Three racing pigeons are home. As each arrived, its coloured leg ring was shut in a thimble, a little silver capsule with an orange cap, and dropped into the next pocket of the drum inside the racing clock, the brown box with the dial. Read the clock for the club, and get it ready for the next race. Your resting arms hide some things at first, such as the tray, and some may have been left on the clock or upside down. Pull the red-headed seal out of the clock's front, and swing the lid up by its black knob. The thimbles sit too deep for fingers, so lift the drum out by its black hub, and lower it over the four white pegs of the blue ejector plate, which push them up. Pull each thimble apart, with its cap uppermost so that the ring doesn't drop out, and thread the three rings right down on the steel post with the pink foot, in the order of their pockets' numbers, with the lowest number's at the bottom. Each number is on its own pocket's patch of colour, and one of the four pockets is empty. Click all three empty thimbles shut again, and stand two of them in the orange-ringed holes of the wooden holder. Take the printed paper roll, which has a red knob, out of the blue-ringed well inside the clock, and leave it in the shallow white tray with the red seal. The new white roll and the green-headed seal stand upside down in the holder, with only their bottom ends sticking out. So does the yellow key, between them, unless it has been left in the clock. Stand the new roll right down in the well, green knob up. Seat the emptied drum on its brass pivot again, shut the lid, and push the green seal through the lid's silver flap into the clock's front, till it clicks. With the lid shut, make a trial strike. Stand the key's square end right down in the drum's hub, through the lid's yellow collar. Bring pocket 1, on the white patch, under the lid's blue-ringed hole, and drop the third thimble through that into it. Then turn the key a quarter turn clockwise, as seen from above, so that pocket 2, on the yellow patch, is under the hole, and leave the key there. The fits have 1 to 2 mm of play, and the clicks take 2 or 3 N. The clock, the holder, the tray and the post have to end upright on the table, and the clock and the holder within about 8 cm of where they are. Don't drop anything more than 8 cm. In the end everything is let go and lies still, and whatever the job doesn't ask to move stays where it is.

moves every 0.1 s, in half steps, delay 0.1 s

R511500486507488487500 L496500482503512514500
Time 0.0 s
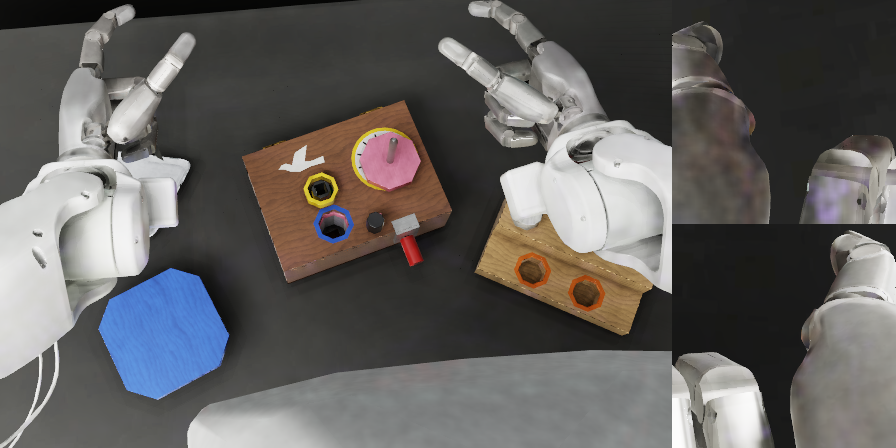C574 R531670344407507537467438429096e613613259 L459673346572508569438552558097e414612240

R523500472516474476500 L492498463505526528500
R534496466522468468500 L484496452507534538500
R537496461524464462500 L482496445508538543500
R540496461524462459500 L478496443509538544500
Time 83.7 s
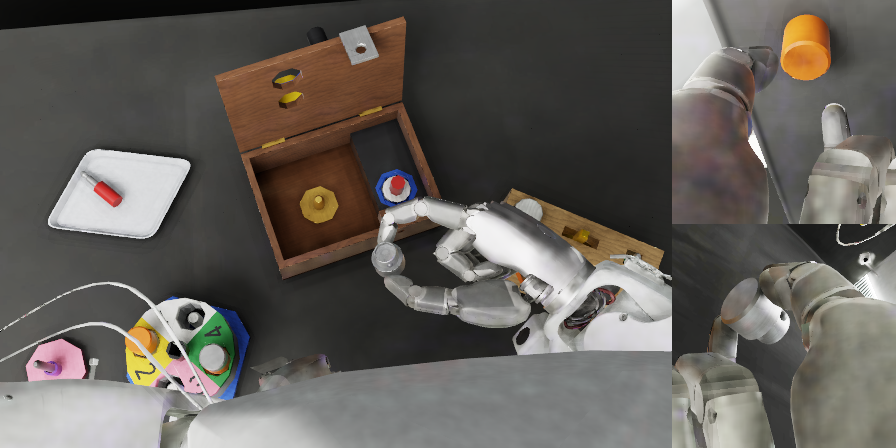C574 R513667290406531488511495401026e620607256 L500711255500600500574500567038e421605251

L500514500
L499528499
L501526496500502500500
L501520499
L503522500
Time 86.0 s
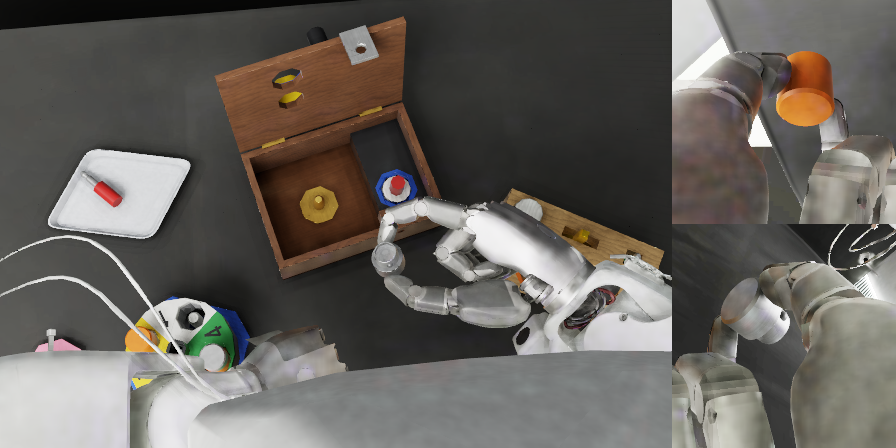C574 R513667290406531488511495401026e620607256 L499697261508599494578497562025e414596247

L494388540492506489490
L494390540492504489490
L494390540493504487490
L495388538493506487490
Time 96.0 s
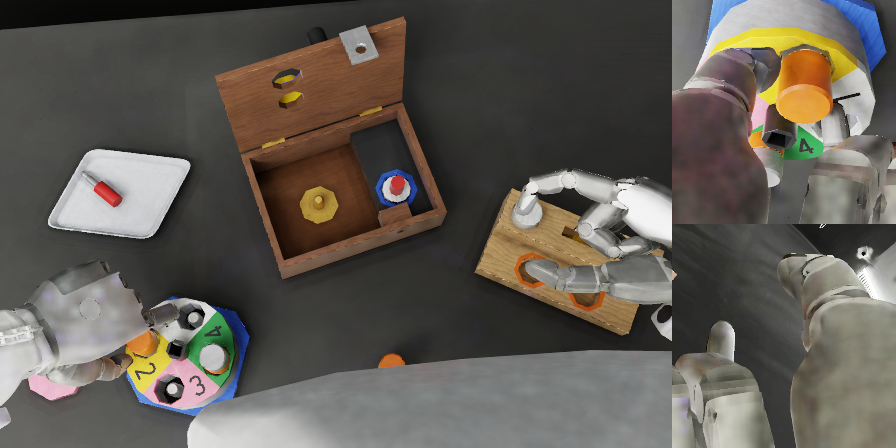C574 R544663294406531488511495401042e634600238 L449704277499600500563500578035e402588232

L501500501500498500463
L501500501500498500463
L500500500500500500477
L500500500500500500477
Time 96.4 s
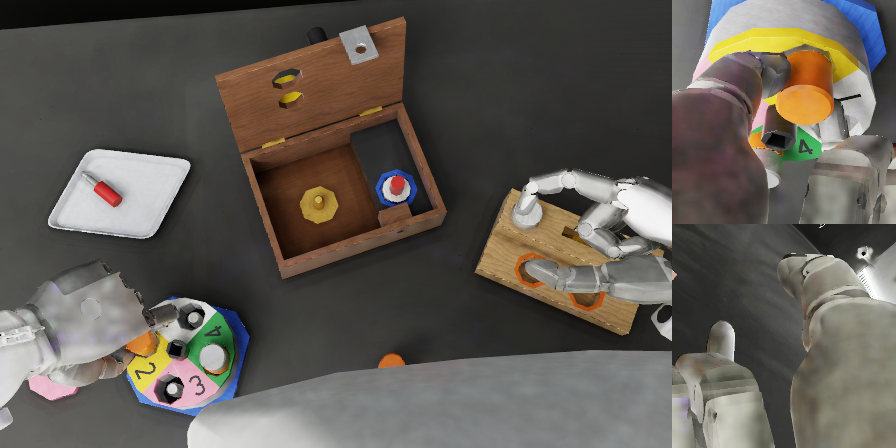C574 R544663294406531488511495401042e634601239 L449704277500600500562500578026e401587231

L500500500500500500477
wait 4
R475500497 L500482500
R449502494 L500464500
R421502491 L499458501
R401504488 L499458501
R414502489 L504450504
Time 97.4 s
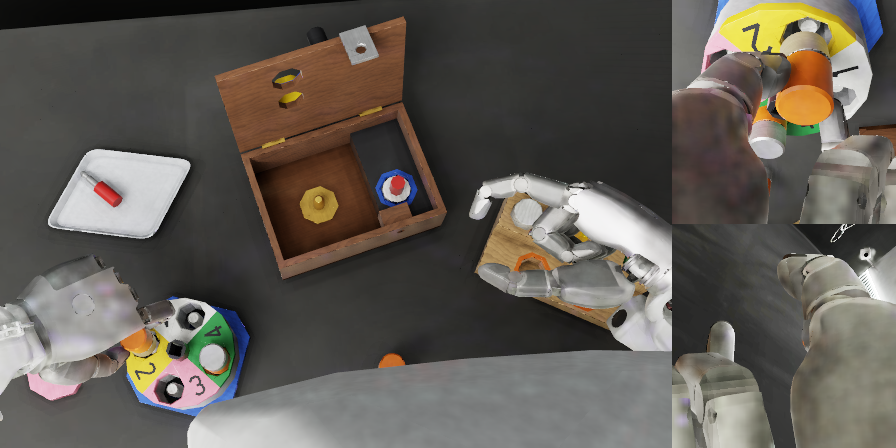C574 R529663293406531488510495401042e630604243 L450696277500600500562500578026e399584227

R434502489 L510444504500502500490
R466502494e490522504 L542448512501506496490
R492500497e500514492 L572456519500510494490
R501504499 L590454521499514493490
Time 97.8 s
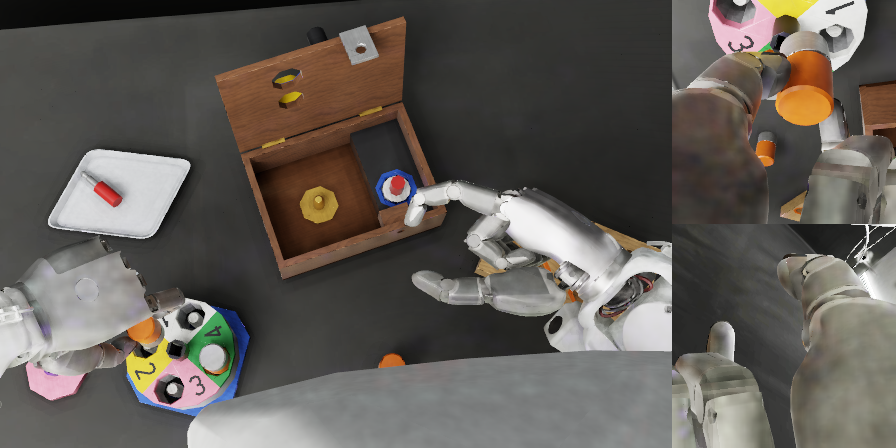C574 R520663291406531488511495401042e627608247 L458685279502600500565499576026e399580226

L600450522500514492490
L603450522500514492490
L603452522499516493490
L604452521499516493490
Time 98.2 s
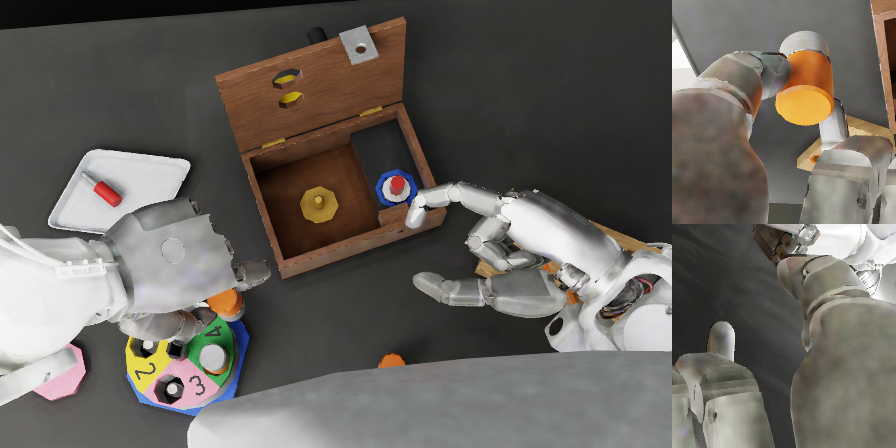C574 R520664291406531488511495401042e627609246 L484672285509600499574494567026e407576238

L606452522500514492490
L602452521500514494490
L600454519500514494490
L582464515500512494490
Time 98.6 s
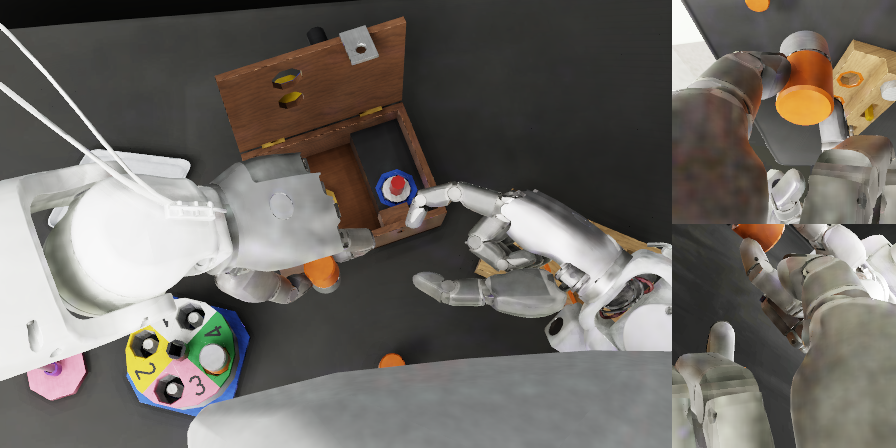C574 R520664291406531488511495401042e627609246 L503663290514599498579490560026e415574247

Re503508492 L564472511499510496490
Re503508492 L532486507500506497490
R503504497 L508498500
hold
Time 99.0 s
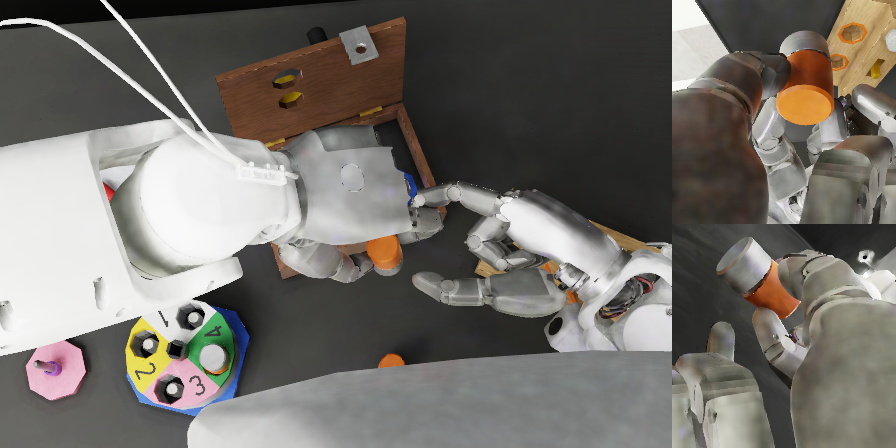C574 R520664291406531488511494401042e627610246 L511659291516599497581488557026e420574252

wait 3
R486508497
R470516493
R466514491
R466512494
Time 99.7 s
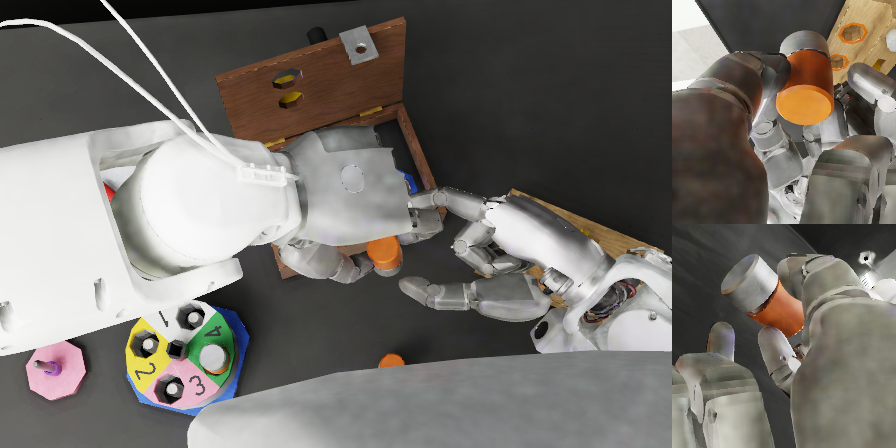C574 R515666290406531488511495401042e624613247 L511659291516599497582488557026e420574252

R482506498
R496502499
R500500500500500500460
R500500500500500500460
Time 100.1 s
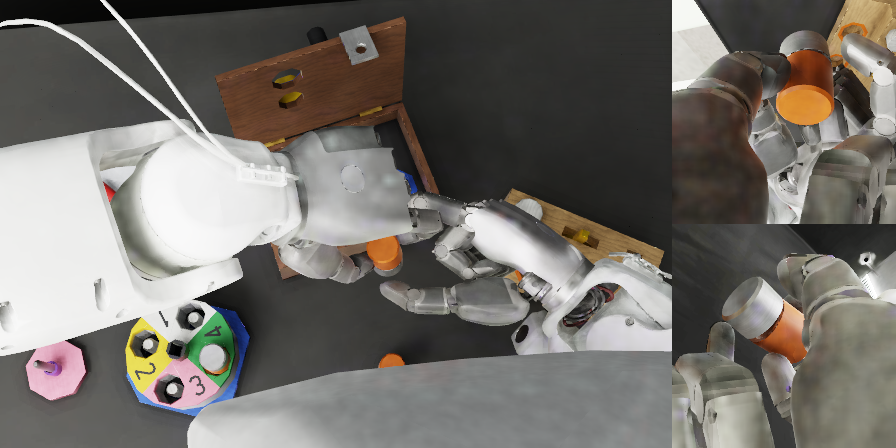C574 R513667290406531488511494401026e623614248 L511659291516599497582488557026e420574252

R500500500500500500477
R500500500500500500477
R500500500500500500477
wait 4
L499492501
L496484501
L494476503
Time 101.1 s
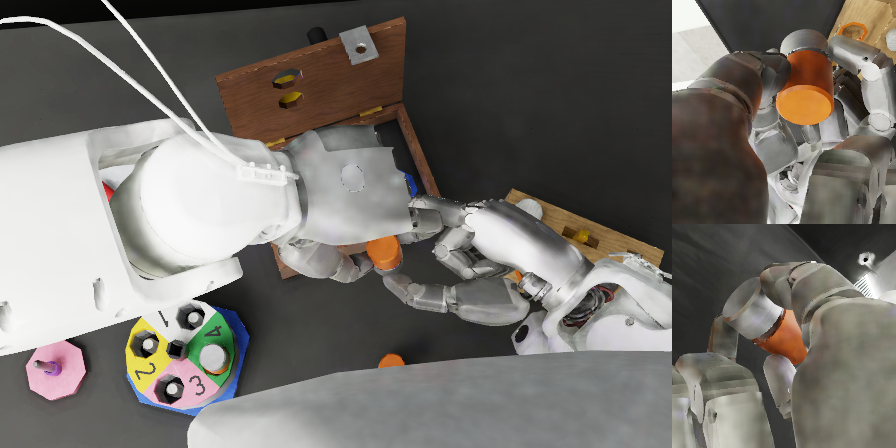C574 R513667290406531488511495401026e623614248 L511657291516599497582488557026e420572251

L494472503
L494466503
L493462504
L494478503
